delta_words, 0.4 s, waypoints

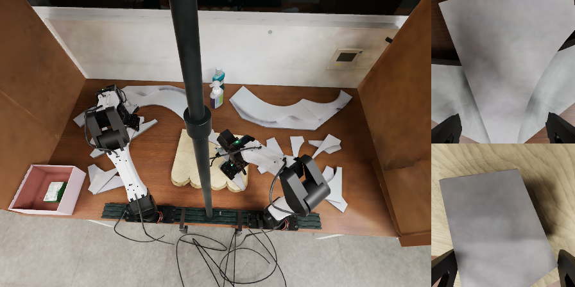R 74 856 341, -2 100 3, 72 -1 70, 72. L -432 886 579, 0 100 0, 99 0 -16, 65. Camera 916, 0 87 48, 100 1 0

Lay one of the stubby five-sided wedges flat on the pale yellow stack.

R right 3 down 14 near 2 tipnear 1 ccw 1 tipright 1 close 40 L left 2 down 5 away 1 tipaway 0 open 1
